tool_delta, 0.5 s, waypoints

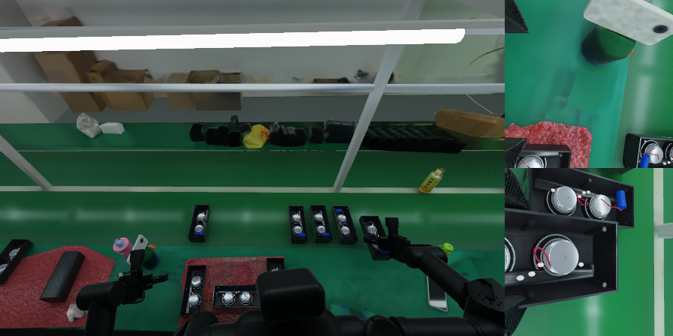R 603 1127 554, 1 79 61, 100 1 -2, 92. L -469 1071 347, -6 91 42, 99 0 14, 108. Camera 1246, -2 73 69, 100 3 0

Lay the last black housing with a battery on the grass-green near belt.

R566528615499501501489 L500500500500500500500
